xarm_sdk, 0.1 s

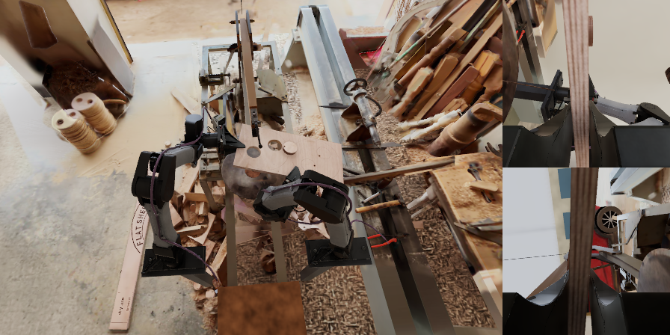R 264 -163 207, 80 -60 -9, -4 9 -99, 15. L 370 36 233, 9 -99 -13, 5 -13 99, 14. Camera -182 10 1052, 49 -1 -87, -5 -100 -2
right.set_servo_cartesian([263.9, -162.9, 207.2, -95.2, 2.8, -127.2])
right.set_gripper_position(142)
left.set_servo_cartesian([369.6, 36.3, 233.0, 97.6, 2.1, 5.3])
left.set_gripper_position(137)

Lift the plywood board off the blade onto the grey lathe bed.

right.set_servo_cartesian([271.8, -170.3, 208.2, -94.8, -0.1, -128.0])
right.set_gripper_position(0)
left.set_servo_cartesian([382.6, 20.0, 243.6, 96.7, 1.4, 1.3])
left.set_gripper_position(0)
